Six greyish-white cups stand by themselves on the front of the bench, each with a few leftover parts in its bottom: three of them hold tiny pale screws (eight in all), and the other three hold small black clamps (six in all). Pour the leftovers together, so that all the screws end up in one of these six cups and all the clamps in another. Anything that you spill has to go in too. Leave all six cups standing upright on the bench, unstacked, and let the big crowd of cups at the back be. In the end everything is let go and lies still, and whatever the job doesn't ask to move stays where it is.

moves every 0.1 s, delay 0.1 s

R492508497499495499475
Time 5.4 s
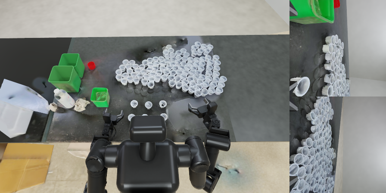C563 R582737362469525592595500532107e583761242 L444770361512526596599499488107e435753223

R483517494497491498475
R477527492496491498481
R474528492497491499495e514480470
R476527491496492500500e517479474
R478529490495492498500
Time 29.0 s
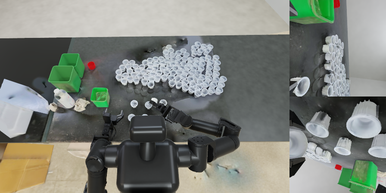C563 R514775372435542563455412512052e622728297 L444770361512526596599499488107e435753223

R513501487488507512490
R513501488488507512490
R514501488487508512490
R514501488487507512490
R513501488488507512490
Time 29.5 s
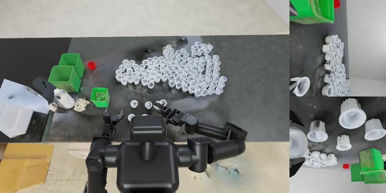C563 R521776366433542562479410539052e627724290 L444770361512526596599499488107e435753223

R513501488488507511490
R513501487487507511490
R513501488487508512490
R513501488487507512490e506489487
R513501488487507512490
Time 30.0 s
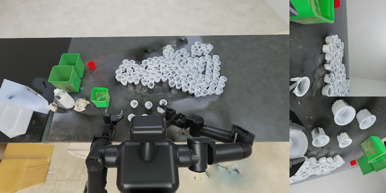C563 R528776360432542560505421561052e631717284 L444770361512526596599499488107e435753223

R514503489487508511490
R514504488487507511490
R513504488487507512490
R515507490487508511490
R513510490487508511490
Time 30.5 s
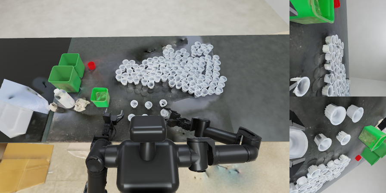C563 R534777354432542560530442575052e633712280 L444770361512526596599499488107e435753223

R512512490487507511490
R510516491486507511490
R509517493486508511490
R505517495486508511490
R503516496488507510490
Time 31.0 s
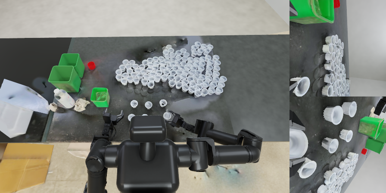C563 R539784351431542559551470581052e634711278 L444770361512526596599499488107e435753223

R501510497493504507490
R500509497492504507490
R500508498490505508490
R500508498491504507490
R500507499493503506490
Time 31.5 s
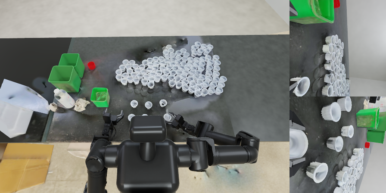C563 R539788350431542558560490579052e633714278 L444770361512526596599499488107e435753223

R500507499494504506490
R499506499495503505490
R499506498497501502531
R500505499499500500531
R500504499499500500523
